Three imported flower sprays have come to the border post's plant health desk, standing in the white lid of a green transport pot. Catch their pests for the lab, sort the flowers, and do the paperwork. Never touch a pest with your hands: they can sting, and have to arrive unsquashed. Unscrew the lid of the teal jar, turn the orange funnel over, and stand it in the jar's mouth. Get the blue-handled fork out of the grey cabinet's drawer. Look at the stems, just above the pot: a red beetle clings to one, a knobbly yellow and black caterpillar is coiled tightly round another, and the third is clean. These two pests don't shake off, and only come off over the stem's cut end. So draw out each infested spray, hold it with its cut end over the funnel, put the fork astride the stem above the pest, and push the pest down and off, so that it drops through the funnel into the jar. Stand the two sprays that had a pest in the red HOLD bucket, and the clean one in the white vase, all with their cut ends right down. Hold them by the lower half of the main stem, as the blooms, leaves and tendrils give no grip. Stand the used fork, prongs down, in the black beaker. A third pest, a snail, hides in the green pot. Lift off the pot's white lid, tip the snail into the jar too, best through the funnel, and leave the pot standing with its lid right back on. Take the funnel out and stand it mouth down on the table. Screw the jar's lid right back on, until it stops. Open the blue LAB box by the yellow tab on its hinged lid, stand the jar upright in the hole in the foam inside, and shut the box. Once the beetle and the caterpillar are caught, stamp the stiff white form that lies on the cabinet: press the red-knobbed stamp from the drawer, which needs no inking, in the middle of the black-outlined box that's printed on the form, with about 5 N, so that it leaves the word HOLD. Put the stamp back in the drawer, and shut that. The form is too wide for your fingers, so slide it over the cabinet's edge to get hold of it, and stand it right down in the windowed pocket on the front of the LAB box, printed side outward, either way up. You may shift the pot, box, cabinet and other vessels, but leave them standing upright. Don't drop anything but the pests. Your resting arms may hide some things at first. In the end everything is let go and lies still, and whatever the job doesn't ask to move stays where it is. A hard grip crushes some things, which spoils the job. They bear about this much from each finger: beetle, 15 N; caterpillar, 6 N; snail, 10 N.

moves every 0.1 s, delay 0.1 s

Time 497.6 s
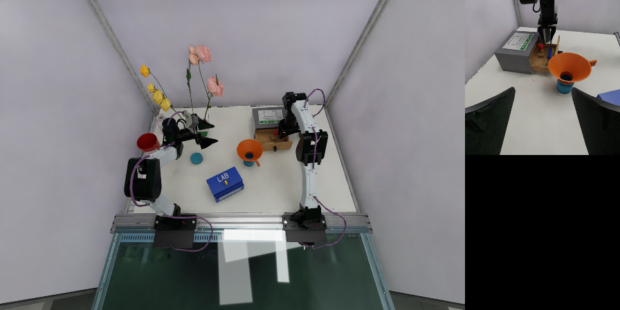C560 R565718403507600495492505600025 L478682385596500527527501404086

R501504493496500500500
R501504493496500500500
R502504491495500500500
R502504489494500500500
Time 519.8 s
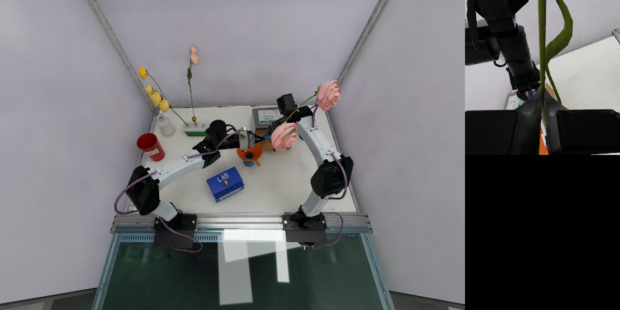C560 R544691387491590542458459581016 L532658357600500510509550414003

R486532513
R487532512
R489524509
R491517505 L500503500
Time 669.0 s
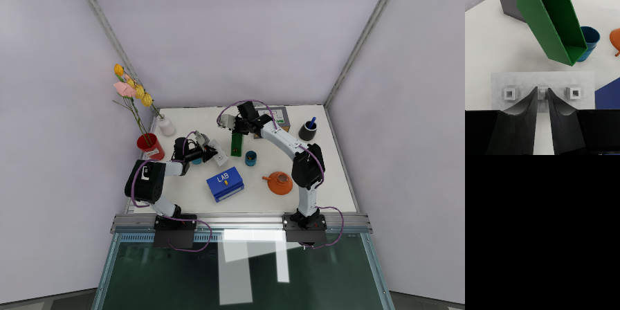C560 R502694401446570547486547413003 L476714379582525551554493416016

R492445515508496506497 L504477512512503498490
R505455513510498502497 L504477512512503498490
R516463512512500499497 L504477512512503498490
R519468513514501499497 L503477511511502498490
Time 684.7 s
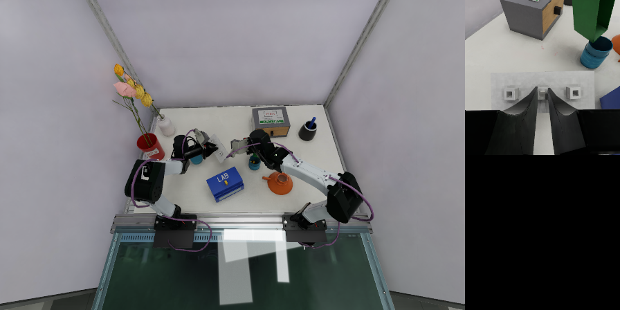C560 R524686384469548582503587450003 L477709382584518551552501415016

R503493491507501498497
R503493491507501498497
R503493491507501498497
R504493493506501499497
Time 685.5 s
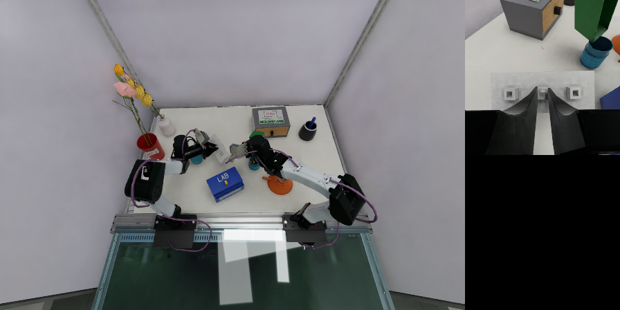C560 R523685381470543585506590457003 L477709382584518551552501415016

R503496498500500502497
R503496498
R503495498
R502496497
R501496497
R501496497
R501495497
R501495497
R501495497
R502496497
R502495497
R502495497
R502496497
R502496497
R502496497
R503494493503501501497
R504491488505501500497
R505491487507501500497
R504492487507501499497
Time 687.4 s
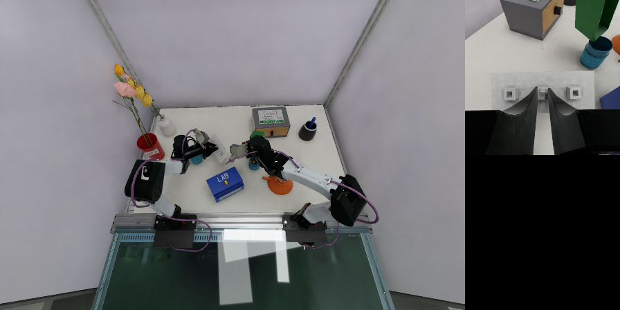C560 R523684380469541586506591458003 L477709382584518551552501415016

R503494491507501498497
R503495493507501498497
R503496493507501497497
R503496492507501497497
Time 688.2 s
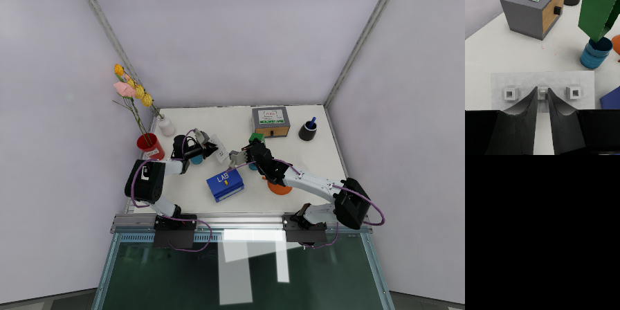C560 R522684375468534588509594467003 L477709382584518551552501415016

R503495492508501498497
R503495492508501498497
R504494492508501498497
R504494492508502498497
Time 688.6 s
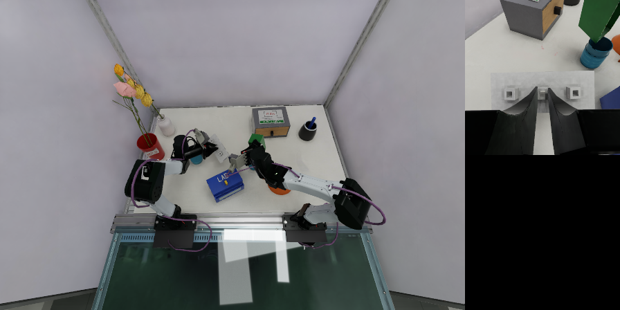C560 R521684374467530590511595472003 L477709382584518551552501415016

R503494492508502498497
R503495491507501498497
R503496492507501498497
R504497492507501498497
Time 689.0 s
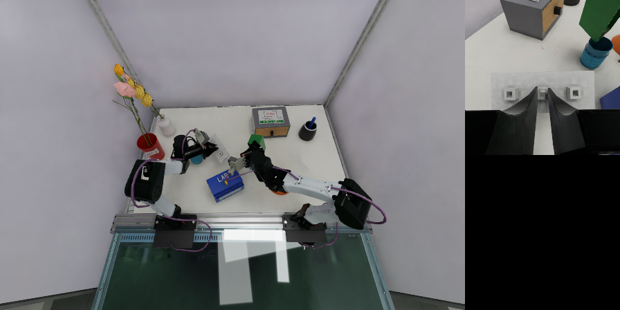C560 R521683372467526591513597478003 L477709382584518551552501415016

R504497492507501498497
R503497491507501498497
R502499492507501497497
R502502492507501497497
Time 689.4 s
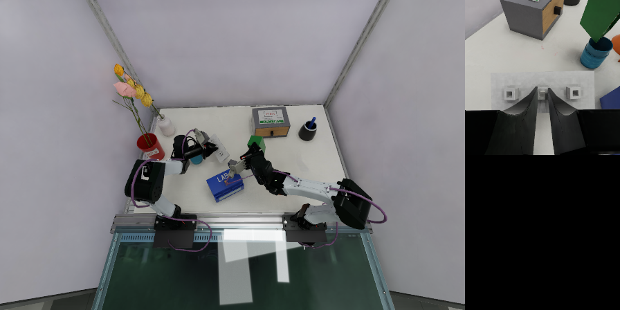C560 R520684370466522592515597482003 L477709382584518551552501415016

R503502494505502497497
R503502496503502497497
R503502498502502498497
R503503499501502498497
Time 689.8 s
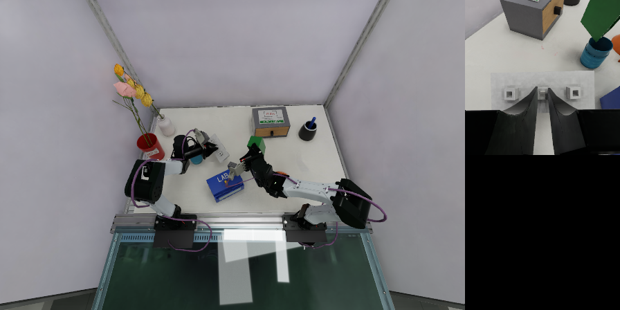C560 R520683368466518592516598487003 L477709382584518551552501415016

R501503500501500498497
R499503502500500499497
R498503502
R499504502
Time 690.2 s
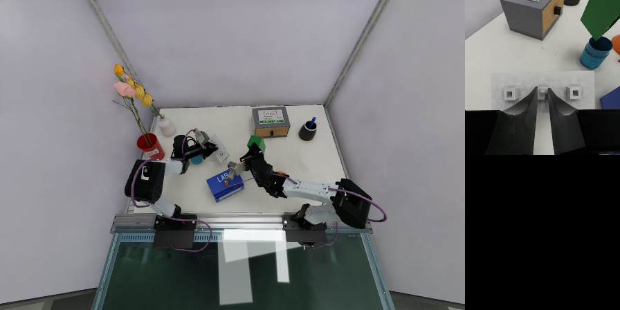C560 R520683368466517593515598487003 L477709382584518551552501415016

R498504501
R498504501
R498504501
R498504501
R498504501
R498504501
R498504501
R498504501
R498504501
R498504501
R498503501
R498502500
hold
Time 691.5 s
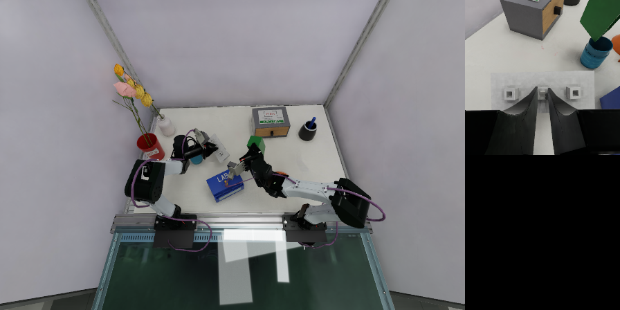C560 R520683369466518593516598487003 L477709382584518551552501415016

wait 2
R500492501499499501497
R501484503497498502497
R502480504496499502497
R503476505495499503497
R507476507493501505497
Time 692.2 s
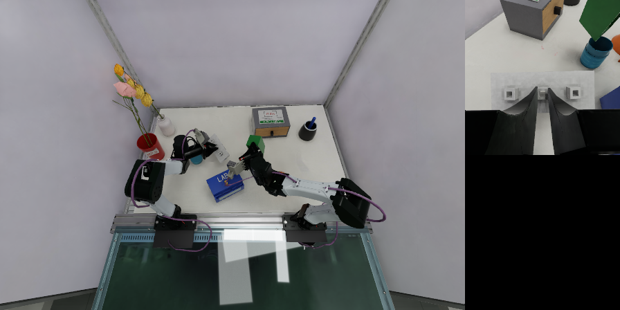C560 R519682370465520592517597485003 L477709382584518551552501415016

R509480510489502505497
R512487519483503506497
R513492525478504506497
R515498529474504507497
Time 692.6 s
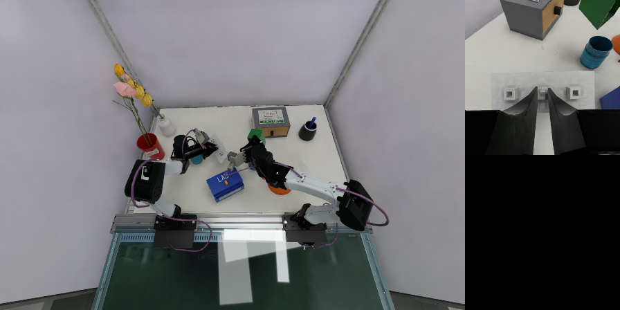C560 R521674375467525591511597478003 L477709382584518551552501415016

R514508529471503507497
R513518527469502507497
R514521524469502507497
R514520523469502508497
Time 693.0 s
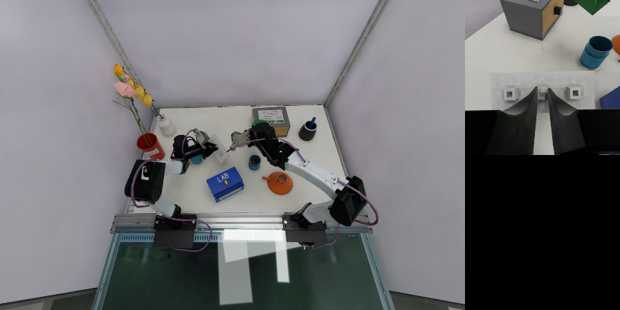C560 R526670388470541586502591458003 L477709382584518551552501415016

R514518522470502509497
R514518521470503510497
R514519519470503510497
R512519514471503510497
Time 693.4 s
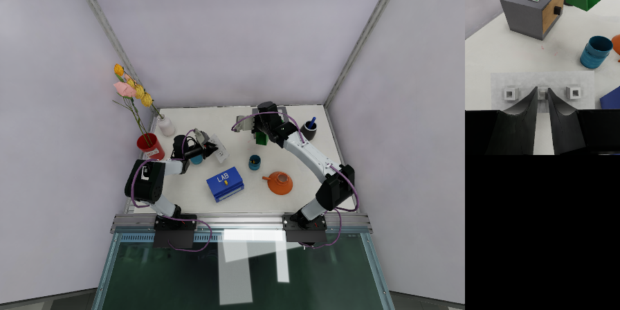C560 R531673400470557576493578438003 L477708382584518551552501415016

R511519509473502509497
R506516497479501507497
R502512488485500505497
R500508483489500503497
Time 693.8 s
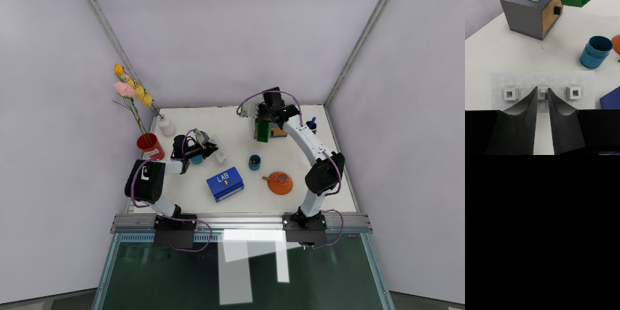C560 R535676408469568566486565426003 L477708382584518551552501415016

R499504485492500503497
R498502491495501502497
R498501496498501502497
R498501496
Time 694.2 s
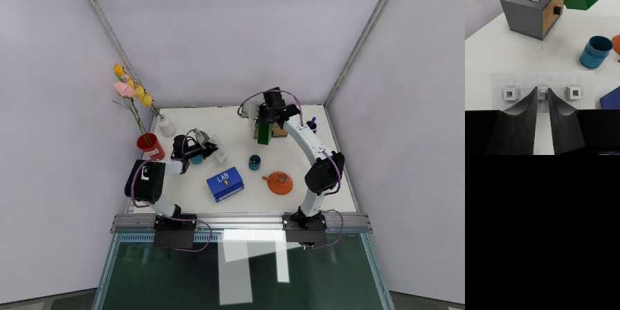C560 R536678407468571563486562423003 L477708382584518551552501415016

R498501496498501502497
R498501495498501502497
R498502495497501501497
R498502495497501501497
R498502495497501501497
R498501495497501501497
R499501495497501502497
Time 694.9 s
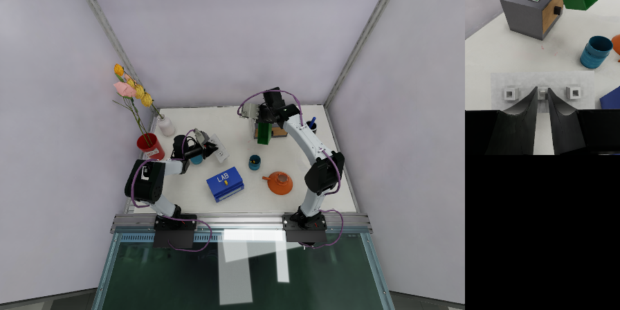C560 R536678407468571563486563423003 L477708382584518551552501415016

R499500495498501502497
R499500494498501502497
R499500494498501502497
R499500494498501502497
R499500494498501502497
R499500494 L486495500494490501490
R499500495 L471490501487480501490
R499500495 L463487498479469503490
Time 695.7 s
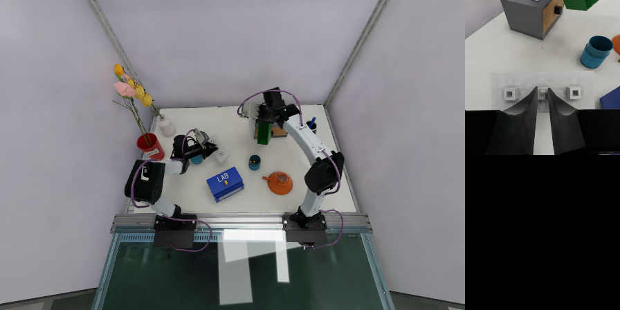C560 R536678407468571563485562423003 L476708382582519553554500416016

R499500495 L461490495473462504490
R489502490494508506497 L462500493468457505490
R479504486489517512497 L460507495465453507490
R469508488487524518497 L458510494466450509490
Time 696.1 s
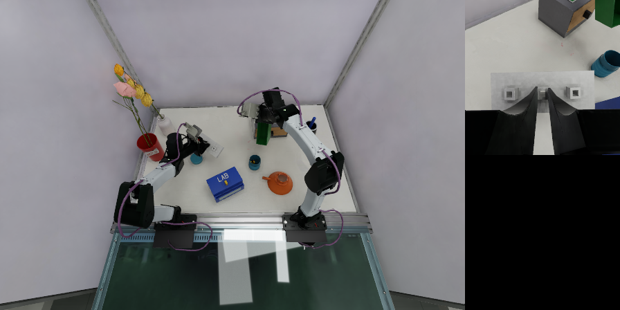C560 R534678406468571563481560422003 L466699382561531573578490438016

R465511495487529521497 L453509492469447511490
R468518501486532522497 L448509490474445514490
R471521504485534521497 L443507488477444517490
R472518505486534522497 L443503488483452517490
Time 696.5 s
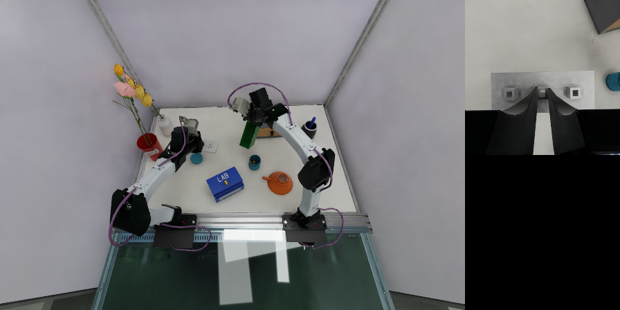C560 R521681404467572561453544423003 L457698382524554580597486480016

R470516504487534522497 L444501489488459516490
R469514502488534523497 L457506489491472513490
R468513503488535523497 L472508490493482510490
R468514503488535523497 L484507494496489507490
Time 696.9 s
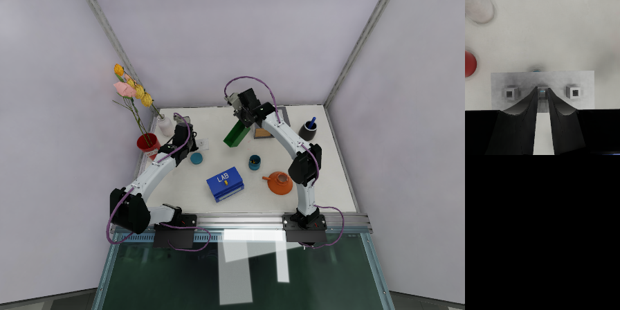C560 R510685405470573562426522437003 L446696380491563577599497514016

R468515504487535523497 L489504497497493505490
R467514504487535523497 L492502499498495504490
R466511503487534523497 L493501500499495503490
R463517503487534523497 L495499501500497503490
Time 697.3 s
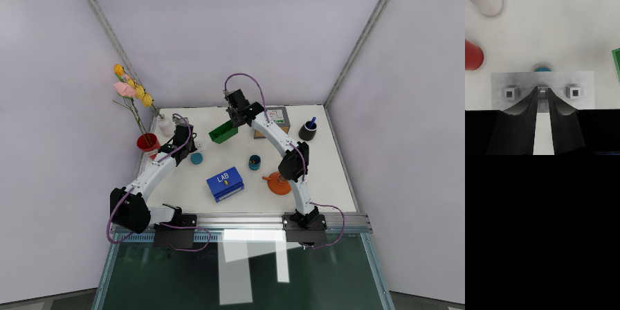C560 R499689407472573562408498461003 L444697379486565575598499518016

R461524502487533522497 L496496502500498502490
R470534502490527519497 L496496502
R478541502494522515497 L496496502
R491547503497515510497 L496497502
